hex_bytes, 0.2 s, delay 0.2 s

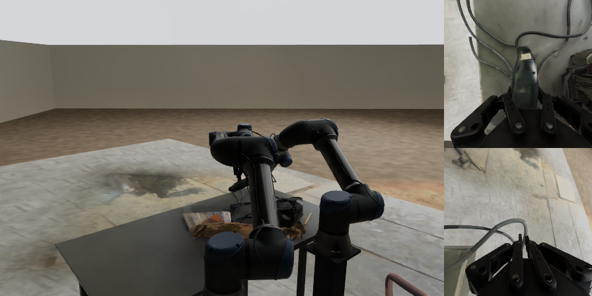R 313 696 2179, -8 83 55, 71 -34 62, 8. L 116 628 1767, 0 100 0, 68 0 -73, 57. Camera 743, 0 24 97, 100 0 0

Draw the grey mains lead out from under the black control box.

7DB8107FB8147F180AFEF800800800800800800CF1
